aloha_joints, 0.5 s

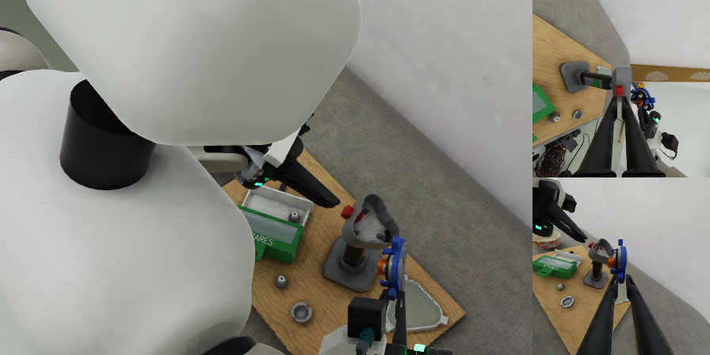R joints 8 -43 20 -28 9 2 1, 232 -125 173, 81 55 -21, 59 -76 26, 7. L joints -26 23 -36 -6 -102 25 25, 270 21 154, 43 -78 -45, 19 -41 89, 0. Camera -46 -261 819, 34 44 -83, 79 -61 0
[-0.453, 0.399, -0.628, -0.107, -1.782, 0.444, 0.444, 0.00, 0.138, -0.743, 0.346, -0.492, 0.158, 0.031, 0.015, 0.16]

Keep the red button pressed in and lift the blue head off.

[-0.437, 0.465, -0.715, -0.110, -1.662, 0.294, 0.371, 0.99, 0.210, -0.767, 0.294, -0.540, 0.498, 0.105, 0.156, 0.00]
